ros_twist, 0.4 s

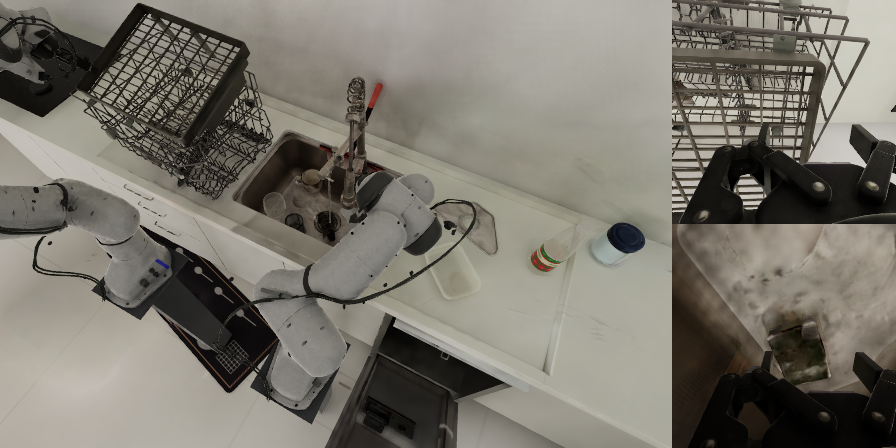R 578 -260 56, 13 -8 -99, 53 85 0, 89. L 352 653 638, 49 2 -87, 0 100 2, 89. Camera -160 -481 1370, 45 24 -86, 47 -88 0

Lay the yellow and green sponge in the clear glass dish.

right_twist: {linear: {x: -0.001, y: -0.011, z: -0.024}, angular: {x: -0.13, y: 0.04, z: 0.16}}
right_gripper: {position: 0.088}
left_twist: {linear: {x: 0.000, y: 0.000, z: 0.000}, angular: {x: 0.00, y: 0.00, z: 0.00}}
left_gripper: {position: 0.089}
